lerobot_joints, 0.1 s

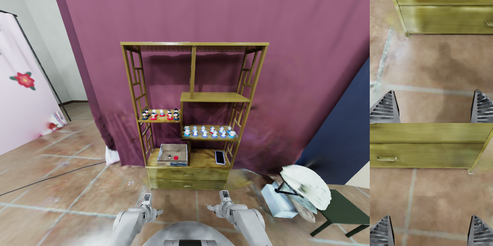R joints -68 0 -1 -102 0 -54 1, 426 -204 -71, 50 4 -86, 2 -100 -4, 119. L joints 68 0 -1 -101 1 55 -1, 406 238 -86, 46 1 -89, 1 -100 -1, 119. Base. Camera 33 25 784, 89 0 -46, 0 -100 1
{"right_j1.pos": -67.6, "right_j2.pos": 0.5, "right_j3.pos": -1.1, "right_j4.pos": -101.7, "right_j5.pos": 0.4, "right_j6.pos": -53.9, "right_j7.pos": 1.1, "right_grip.pos": 99, "left_j1.pos": 68.3, "left_j2.pos": -0.1, "left_j3.pos": -0.9, "left_j4.pos": -100.9, "left_j5.pos": 0.7, "left_j6.pos": 55.0, "left_j7.pos": -0.6, "left_grip.pos": 99, "forward.pos": 0.0, "left.pos": 0.0, "turn_left.pos": 0.0}

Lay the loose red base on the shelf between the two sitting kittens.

{"right_j1.pos": -67.6, "right_j2.pos": 0.5, "right_j3.pos": -1.1, "right_j4.pos": -101.7, "right_j5.pos": 0.4, "right_j6.pos": -53.9, "right_j7.pos": 1.1, "right_grip.pos": 99, "left_j1.pos": 68.3, "left_j2.pos": -0.1, "left_j3.pos": -0.9, "left_j4.pos": -101.0, "left_j5.pos": 0.7, "left_j6.pos": 55.0, "left_j7.pos": -0.6, "left_grip.pos": 99, "forward.pos": 10.1, "left.pos": -1.3, "turn_left.pos": 0.0}
